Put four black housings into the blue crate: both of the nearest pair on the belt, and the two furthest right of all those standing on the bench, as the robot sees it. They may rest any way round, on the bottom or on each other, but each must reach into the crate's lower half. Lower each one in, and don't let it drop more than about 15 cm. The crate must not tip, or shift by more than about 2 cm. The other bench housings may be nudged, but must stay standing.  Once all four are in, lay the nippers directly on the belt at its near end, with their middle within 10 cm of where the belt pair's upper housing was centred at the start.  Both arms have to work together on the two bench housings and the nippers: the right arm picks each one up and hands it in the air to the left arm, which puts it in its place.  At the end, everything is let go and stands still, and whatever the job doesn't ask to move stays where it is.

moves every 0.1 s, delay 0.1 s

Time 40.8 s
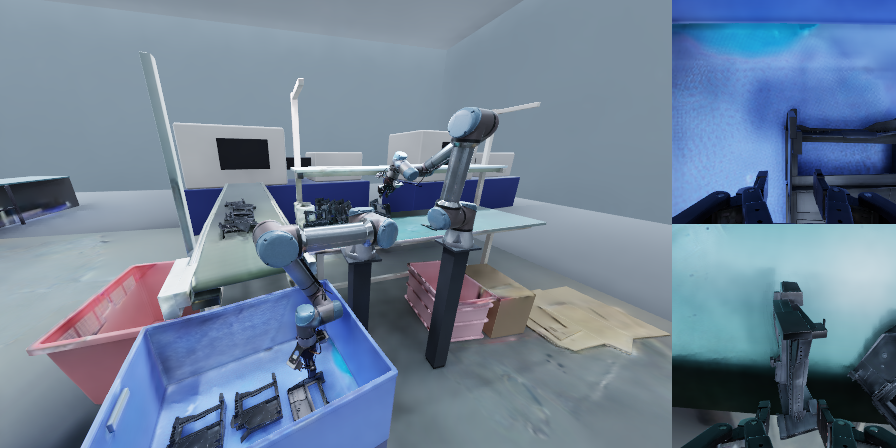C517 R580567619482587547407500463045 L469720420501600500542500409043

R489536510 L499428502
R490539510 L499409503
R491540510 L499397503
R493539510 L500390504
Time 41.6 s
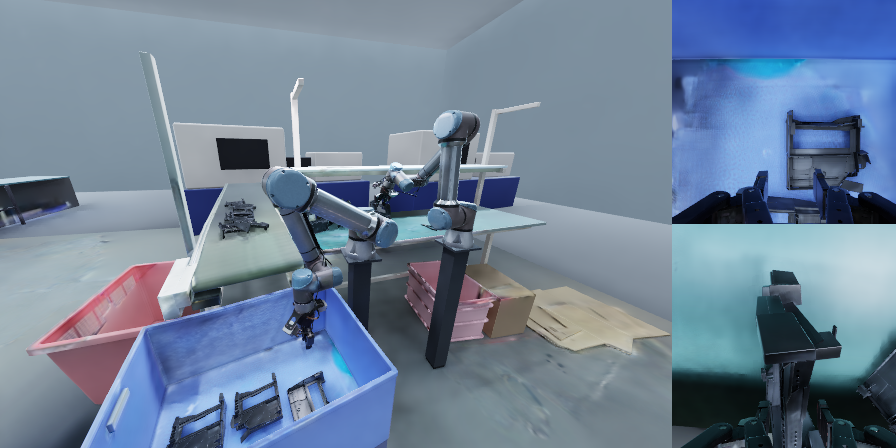C517 R576583623482587547407500463045 L468678421501600500542500409043

R500505501 L499384509
R500502500500500500460 L497385513
R501500500500500500460 L495385516
R501499500500500500460 L492387522
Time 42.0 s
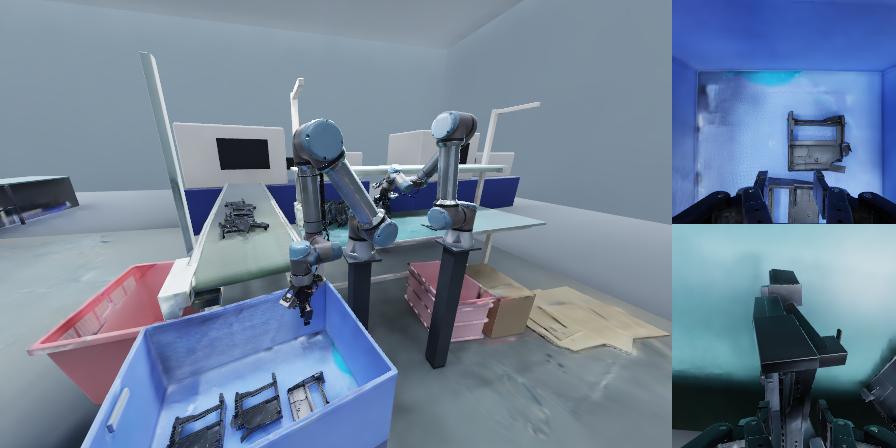C517 R576585624482587547407500463045 L467650423501600500542500409043

R501498500 L490388526
R500497500500500500469 L488393531
R500497500500500500483 L486397534
R500497500500500500483 L486413532
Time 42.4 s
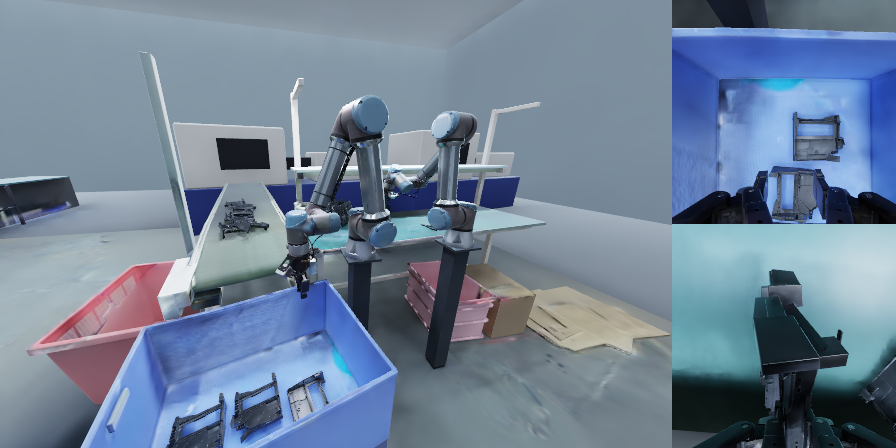C517 R576585624482587546407500463018 L464623428501600500542500409043

R500498501500500500483 L487427529
R500498501 L491450521
R500498501 L494469514
R500498501 L497483508
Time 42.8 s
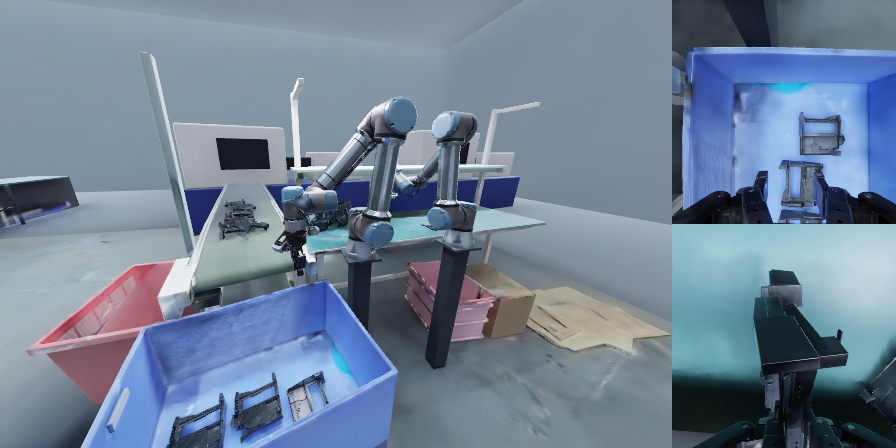C517 R576585624482587546407500463017 L461605435501600500542500409043

L498491504
L499496502
L499498501
hold
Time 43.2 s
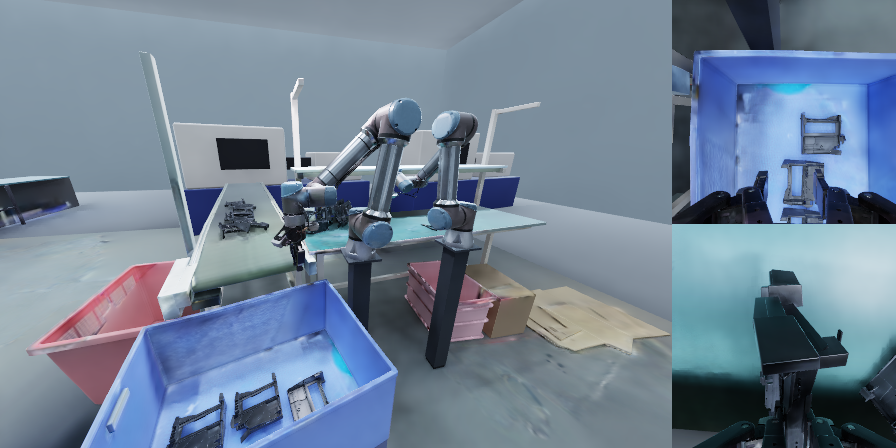C517 R576584624482587546407501463018 L461602436501600500542500409043

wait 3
R507491502 L498489508501500499500
R514481504 L496477516501500497500
R521466500 L492455531503500495500
R525455496 L488437543504500492500
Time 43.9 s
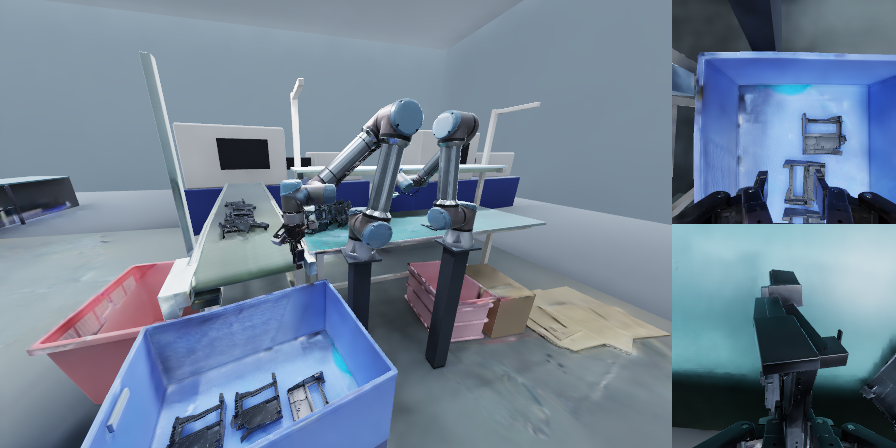C517 R578582624482587546407500463017 L460600438501600501542500409043

R527438480 L487422555505500490500
R528425465 L487412563505499489500
R528414452 L491408570506499488500
R528407443 L495406574506499487500
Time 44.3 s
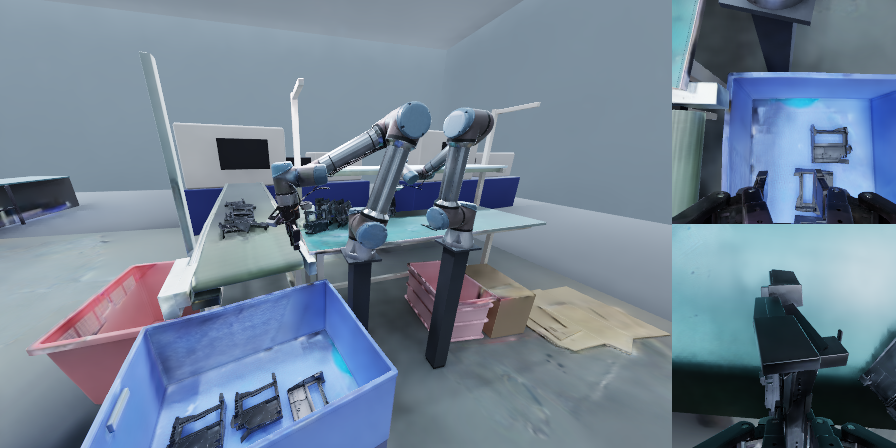C517 R584569621482587546407500463017 L456583450509600505543500410043

R525403437500500502490 L501407579506499487500
R521401433499500504490 L505409582506499486500
R501405429495499512490 L512412585507499486500
R482409426492498519490 L518415587507499486500
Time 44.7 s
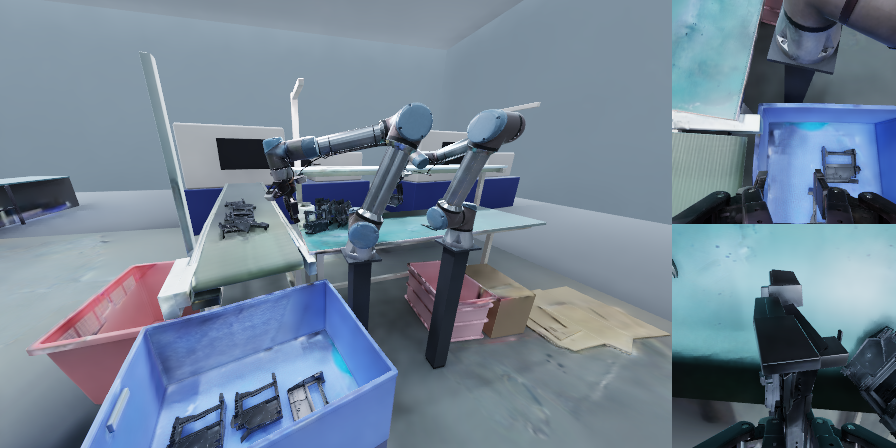C517 R590546607480587546407499463017 L455561469519598510543501410043

R453424429487497529490 L525420590507499486500
R430438432484496537490 L531424592507499486500
R411451437481496543490 L538429593506499486500
R399461440479495547490 L543434594506499486500
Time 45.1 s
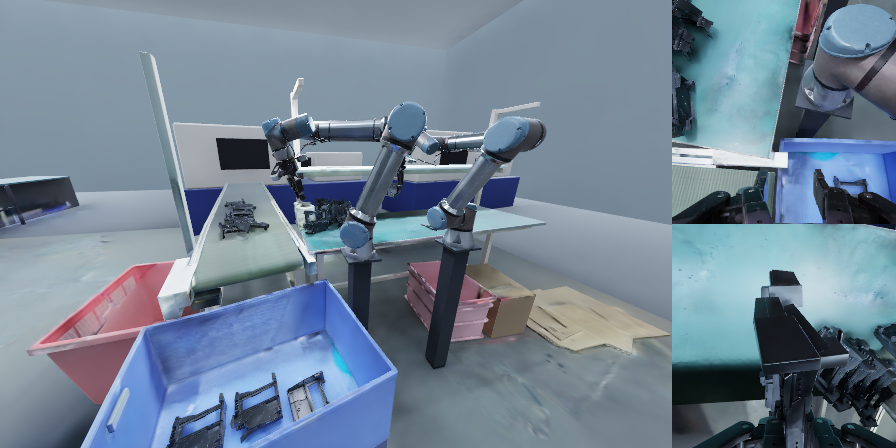C517 R581527590461584538411476462017 L460541490530594516544501410043

R395466444479495548490 L550440595506499486500
R394471447478495548490 L554444595506499486500
R408477454481495541490 L560450595506499487500
R423481461484496535490 L564454595506500487500
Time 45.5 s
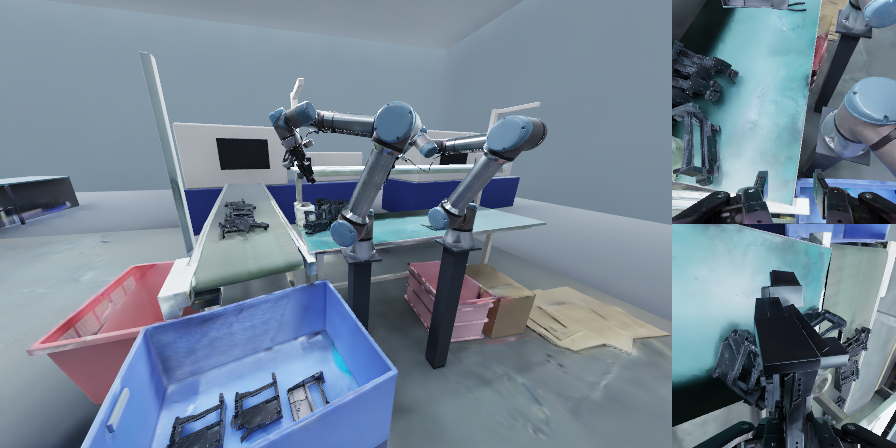C517 R556518577429567524430438466017 L471526514541589521545501411043

R448488471488497524490 L567458595506500487500
R468494481492498515490 L569461595506500487500
R483498489495498508490 L570462595507499487500
R491500494498499504490 L571463594507499487500
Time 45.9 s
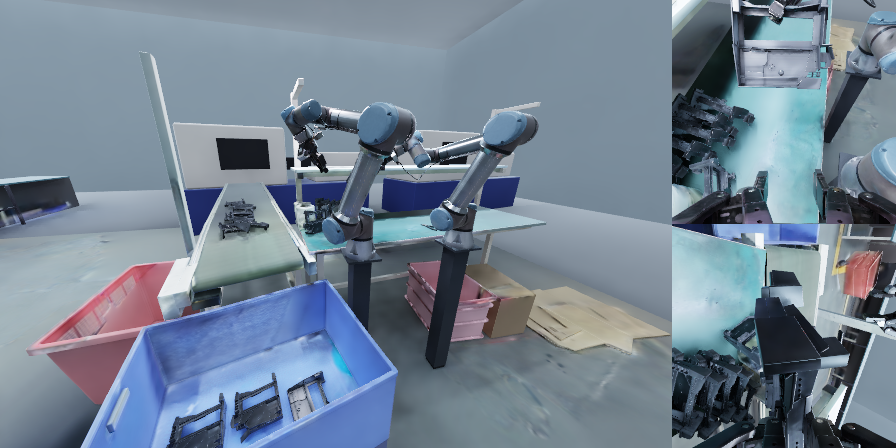C517 R541514570415551515447420472017 L486516537549583526546500411043

R496501497 L570464592506499487500
R498501498 L569466589506500487500
L559471576505500489500
L550476564504500491500
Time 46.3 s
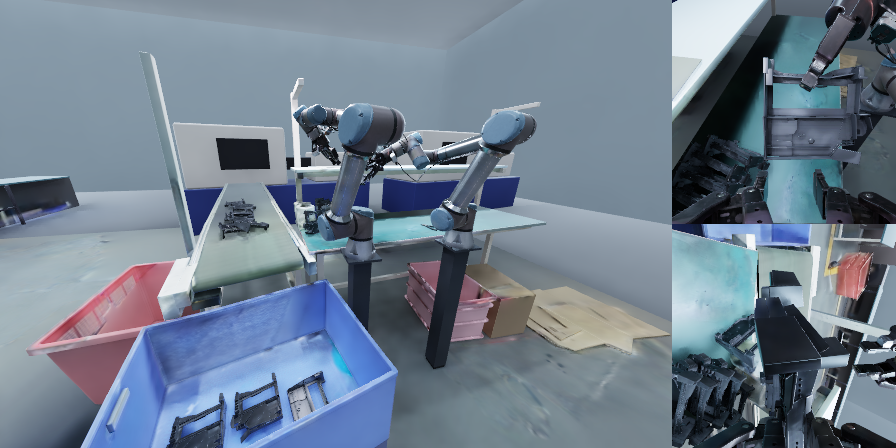C517 R539514569414548514450418473017 L503507559557576531547501412043

L535484544502500494500
L522491527501500496500
L512496515
L506499507
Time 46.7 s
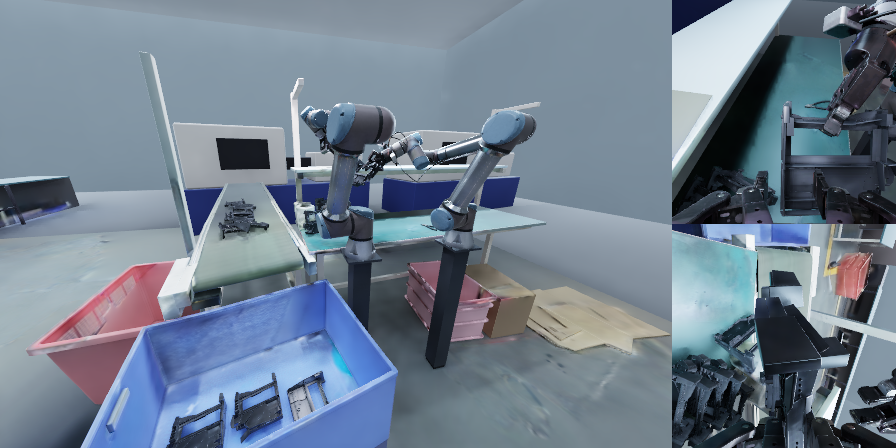C517 R539514569414548514450418473017 L512502571562572533547500412043

L502500504
L501500502
hold
hold
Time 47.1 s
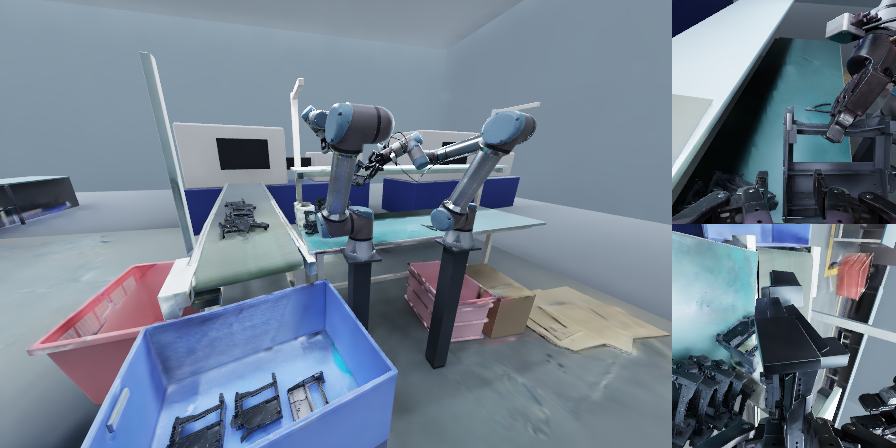C517 R539515569414549514449418473017 L513502573562571533547500412043

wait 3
L506508504501500499500
L513516508502501497500
L522526514503501496500
L530533518504502495500
L531534518504502495500
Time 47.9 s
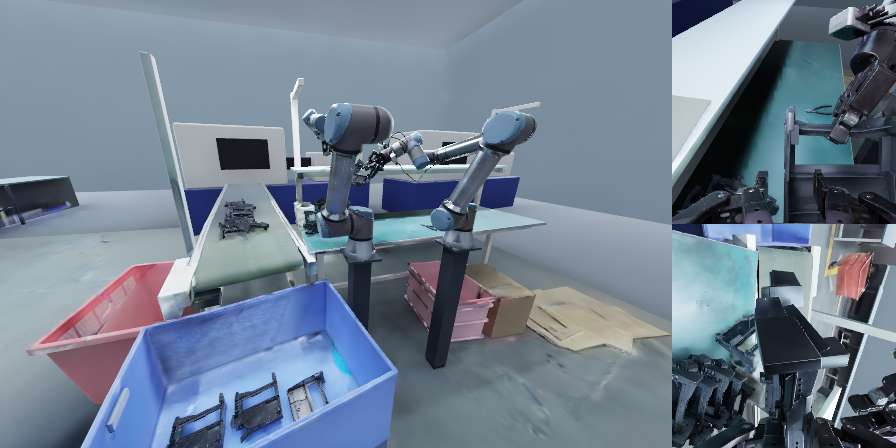C517 R539514569414549514449418473017 L516505575564569533546500411043

L531533517503502496500
L528529515502501497500
L526527513
L519519509
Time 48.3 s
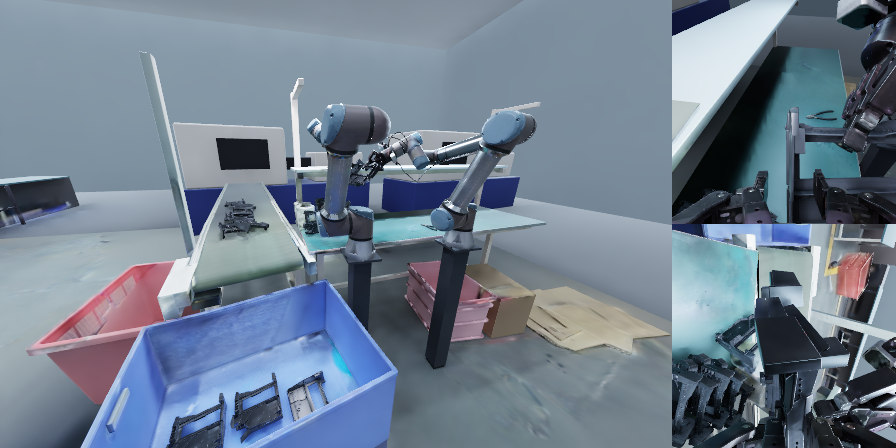C517 R539514569414549514449418473017 L523513579567566534545501411043

L513513506
L507507503
L504504501
L502502500500500500460
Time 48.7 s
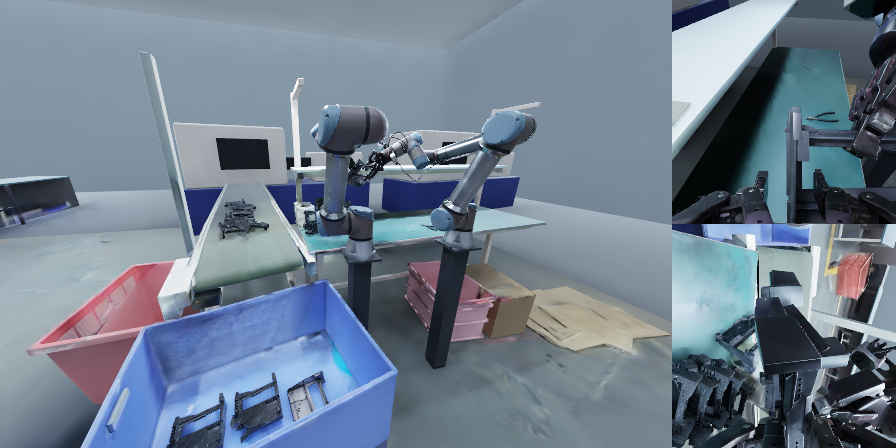C517 R539514569414549514449418473017 L527517581567566534545501411043

L501501500500500500460
L500500500500500500460
hold
L500499500500500500468
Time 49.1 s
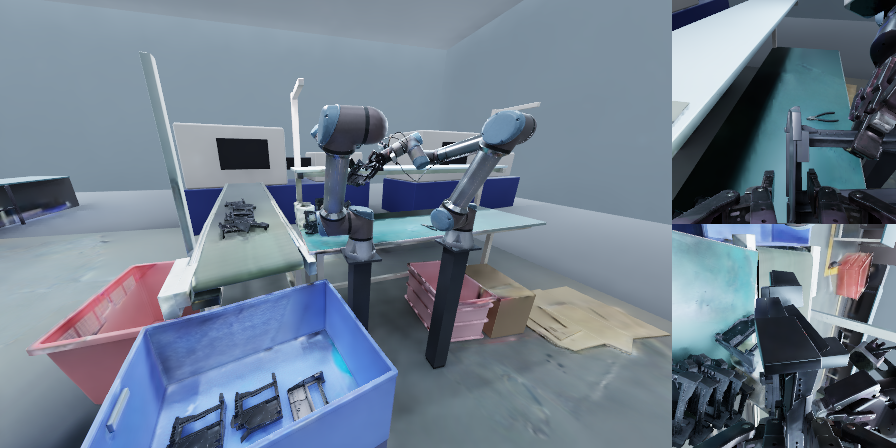C517 R539514569414549514449418473017 L527517581567566534545501411025

L500499500500500500481
L499499500500500501495
L499499500500500501495
R500501500500500500527 L499499500500500500495
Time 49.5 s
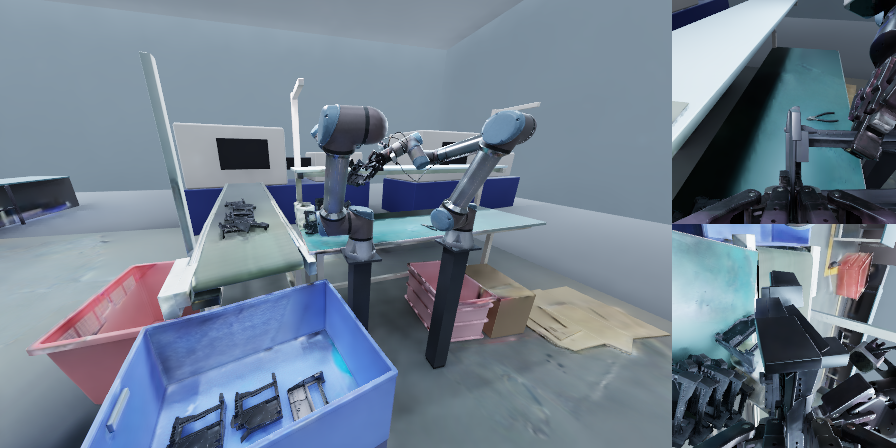C517 R539514569414548514450418473017 L527517581567566534545501411005

R500501500500500500527
R500501500500500500527
R500500500500500500527
R513493498500500499519
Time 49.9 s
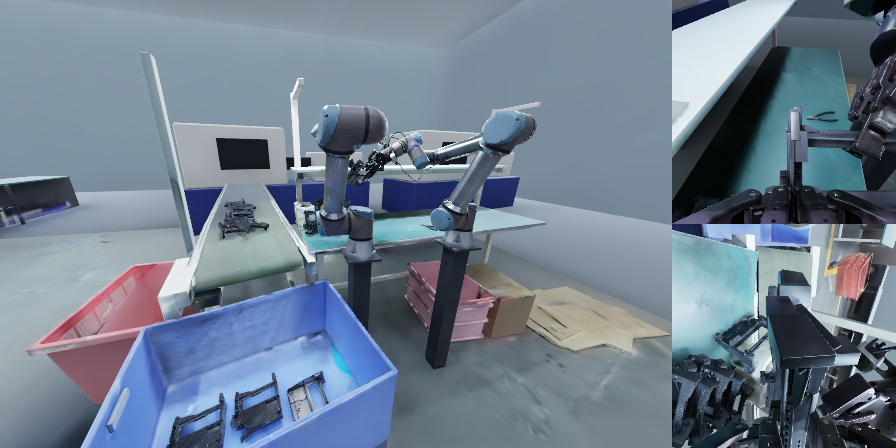C517 R539514569414548514450418473032 L527517581567566534545501411004

R526486496500500499505
R551478495
R571473495500500497500
R585488504501499493500 L490501490500500502496
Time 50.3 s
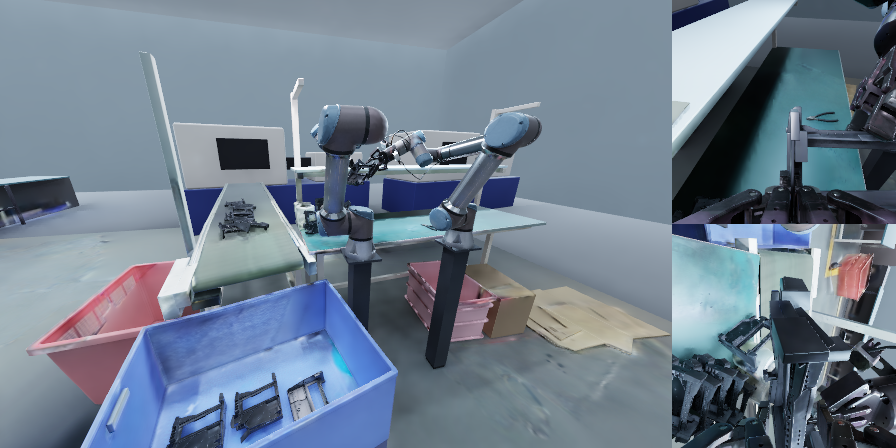C517 R545511568414549514449419473044 L527517581567566534545501411004

R593505512502498488500 L480503480499500503496
R595522520504497484500 L461505461498500506496
R596534525504496482500 L446507445496500508496
R597542529505495480500 L432508431495500510496
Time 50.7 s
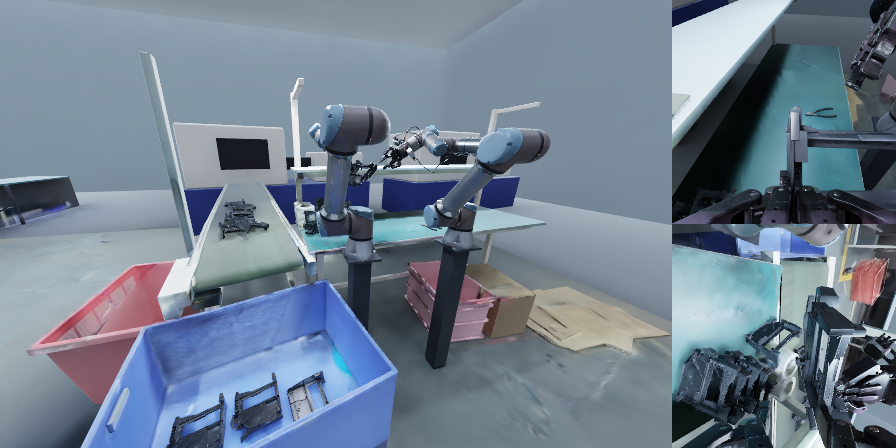C517 R566511572419557514442424471044 L522518577566567534545501411004

R598546530504495479500 L424509421495500511496
R597548530504494478500 L419510415494501511496
R596548530504494478500 L417510412494501511496
R595550529504494478500 L417511410494501511496
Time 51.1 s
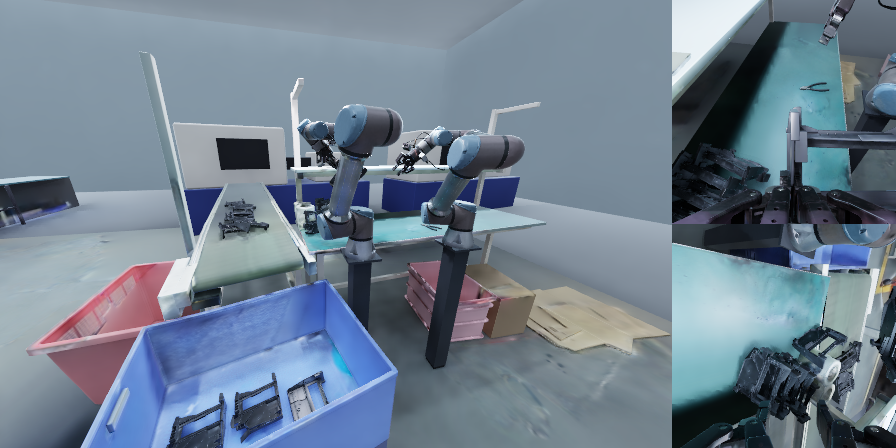C517 R592524581431571514429438465044 L502520557558575531545502411004

R595553529504495478500 L417511409494501511496
R594557526504495478500 L419513408494501511496
R593560524504495477500 L420515407494501511496
R589564520504495477540 L422518405494501512496
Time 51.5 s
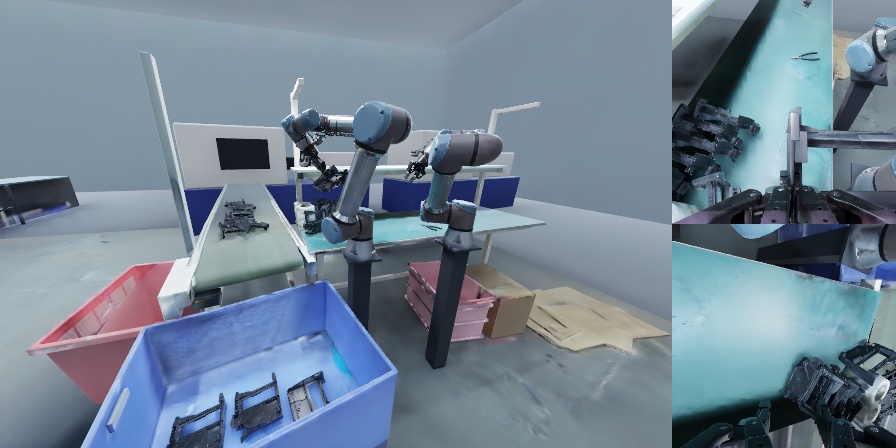C517 R612535587443581514422452461044 L484522539552581527544502410004

R587567517504495477540 L424521404494501512496
R582571512504495478540 L427524402494501512496
R578574508504495478540 L430527400493501512496
R573577503504496479531 L434531399493500512496
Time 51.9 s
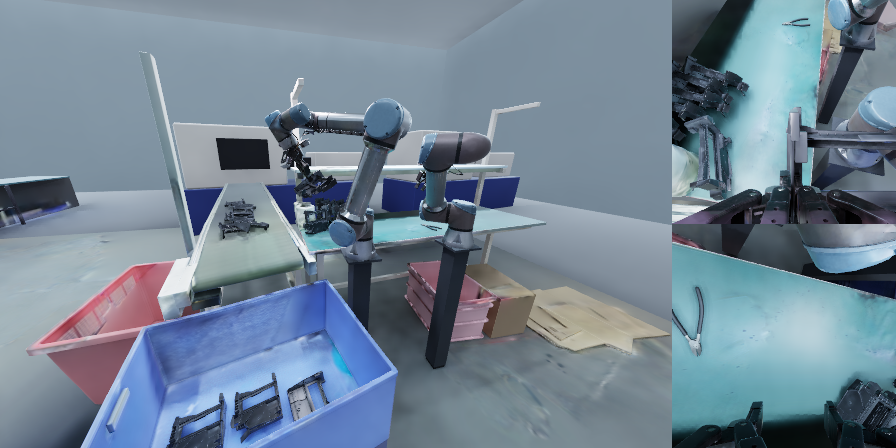C517 R635553592461591515415471455071 L463528513543588522543502410004

R569580499504496479517 L437533398493500512496
R565582496504496479500 L441537397493500512496
R563584494504496480500 L444540396493500512496
R555584494503497483500 L448544395493501512496
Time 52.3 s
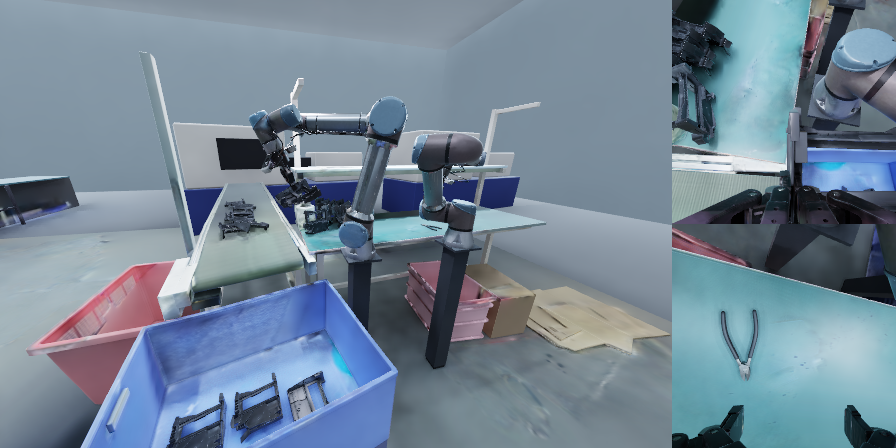C517 R650570592474595517413485452087 L449535493535592518543501410004

R549584495503497485500 L452547394493501512496
R538576496502498490500 L457551393494501512496
R528568498501498493500 L461553393494501512496
R518549498501499496500 L466557394494500512496
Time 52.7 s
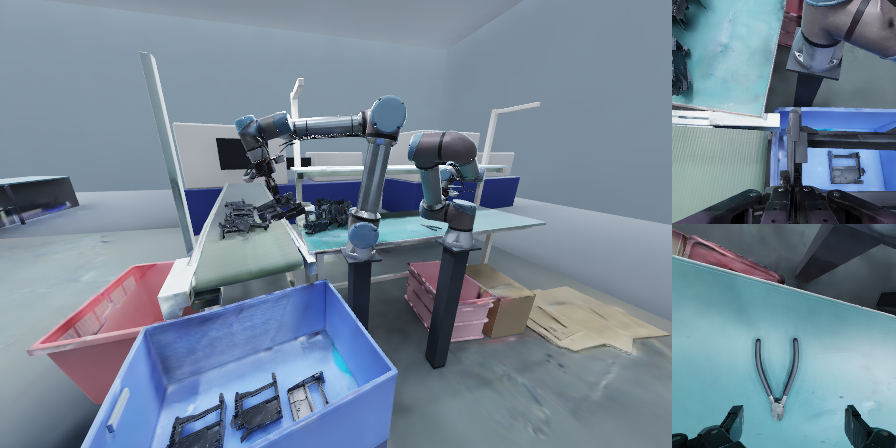C517 R662590591486597519414498450088 L437546468525596513543501410004

R510532499 L469559395494500511496
R505518499 L471565398494500511496
R503509499 L473569400494500510496
R502504499 L475577406494500510496
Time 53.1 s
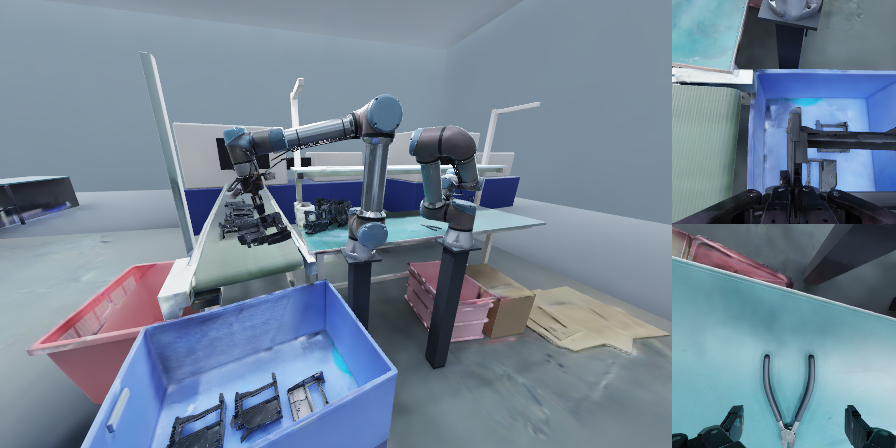C517 R665599591489597520414500449088 L427562440514599508542502409004

R501502499 L477583411494500509496
L479591419495501509496
L481596426495501508496
L484603436496501507496
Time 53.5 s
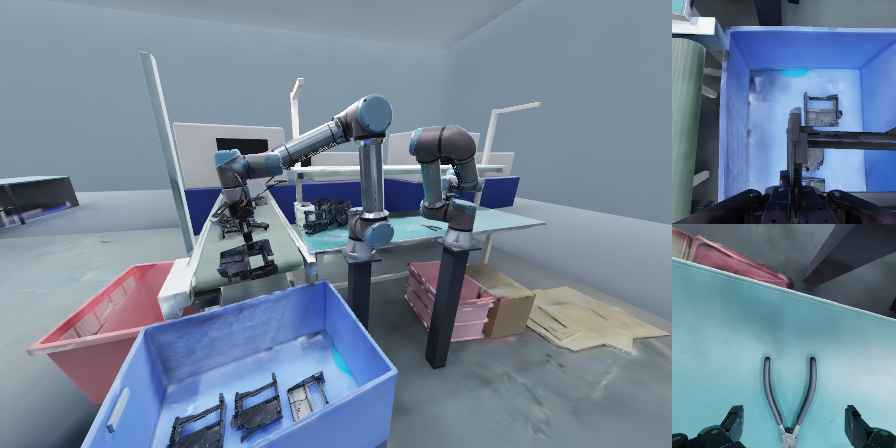C517 R666600591489597520414500449088 L422579421507600505542501409004

L487608444496500506496
L490613455497500505496
L493617463498500504496
L496620474498500503496
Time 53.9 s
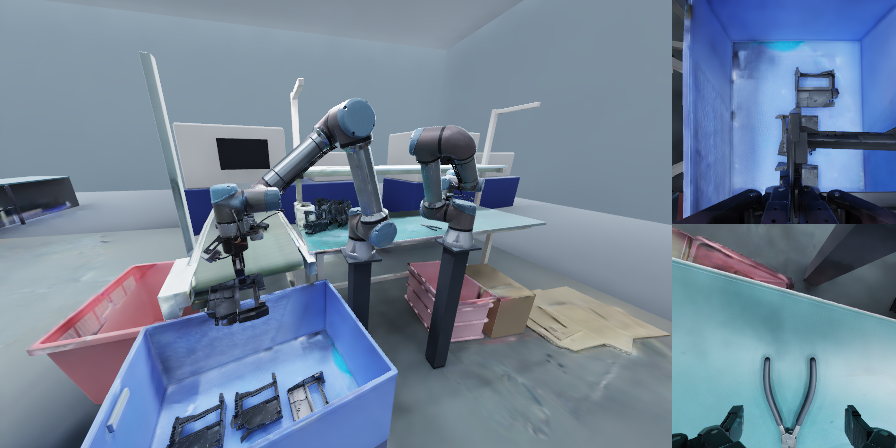C517 R666600590489597519414500449088 L418604407502600502542501409004

L498621482
L500623489
L501623494
L502623497
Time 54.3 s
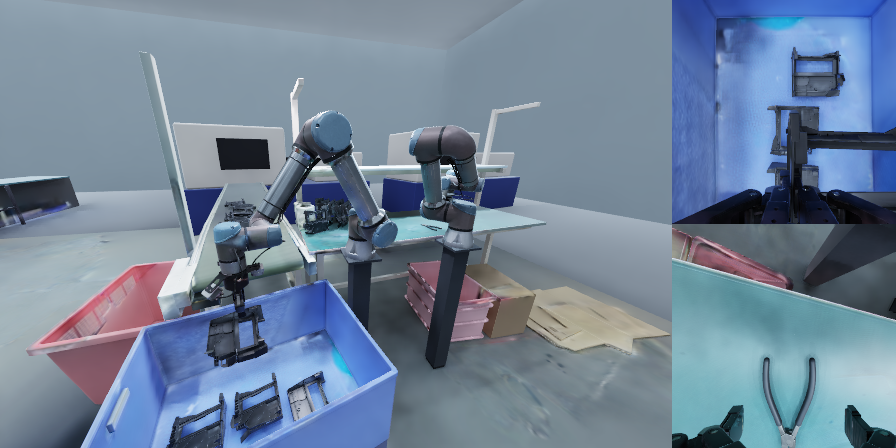C517 R666600590489597519414500449088 L416633402500600501542501409004

L503623499
L502623500
L502623500
L502615500
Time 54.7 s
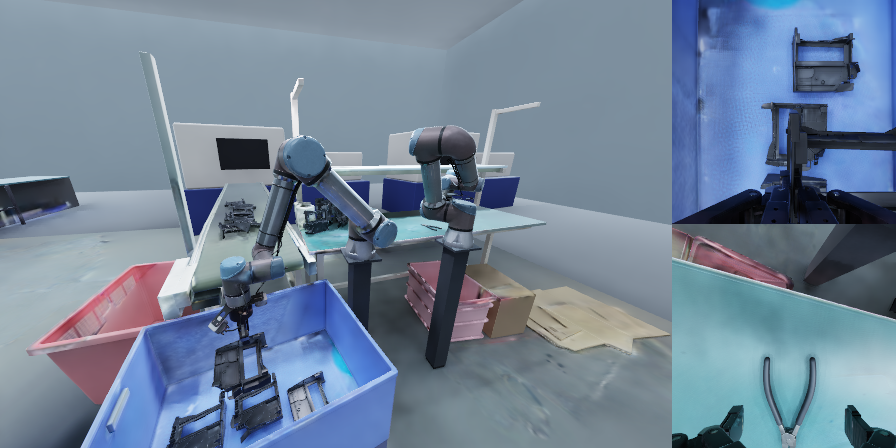C517 R666600590489597520414500449088 L416662402500600500542501409004

L502607500
L502594500
L502584500
L502572500
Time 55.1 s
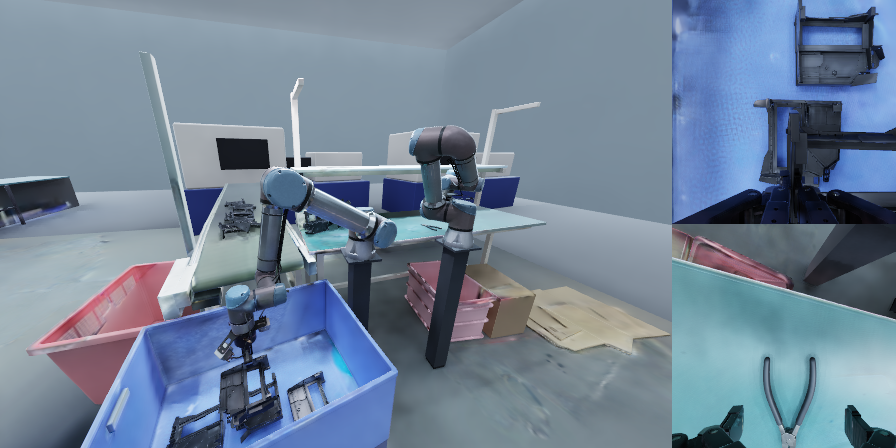C517 R666600590489597520414500449088 L416688402500600500542501409004

L502564500
L502545500
L501530500
L501516500500500500540
